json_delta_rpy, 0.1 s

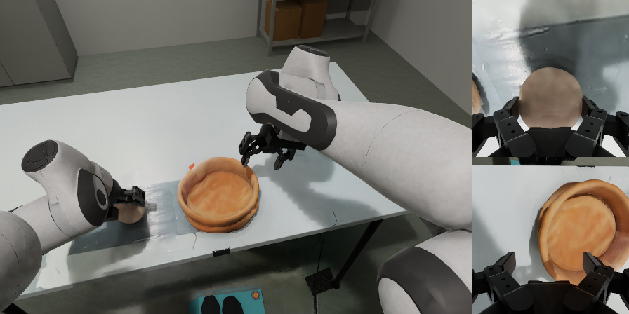R 708 -142 132, -4 29 -96, 10 95 28, 85. L 713 228 56, 26 -21 -94, 15 97 -18, 73. Camera 198 46 756, 66 -15 -74, -23 -97 0

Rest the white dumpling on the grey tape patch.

{"right": {"position": {"x": -0.3, "y": -1.5, "z": -4.2}}, "left": {"position": {"x": 0.1, "y": 0.4, "z": 0.1}, "grip": 1.00}}
